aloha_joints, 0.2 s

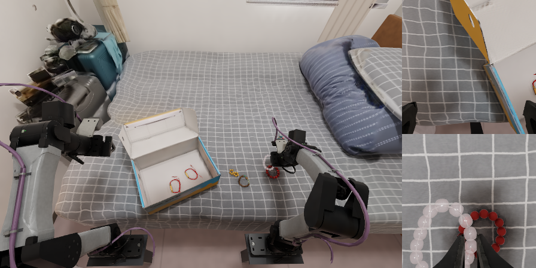R joints -16 88 55 -36 -7 -14, 331 -379 101, 39 2 -92, 1 -100 -2, 10. L joints 13 73 90 -80 7 12, 268 350 308, 47 -1 -88, -1 -100 0, 90. Camera -82 -6 821, 63 -2 -78, -1 -100 1
[0.219, 1.280, 1.578, -1.394, 0.115, 0.207, 1.00, -0.273, 1.529, 0.968, -0.630, -0.130, -0.251, 0.11]

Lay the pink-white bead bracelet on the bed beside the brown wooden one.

[0.219, 1.280, 1.578, -1.394, 0.115, 0.207, 1.00, -0.107, 1.652, 1.071, -0.642, -0.207, -0.196, 0.00]
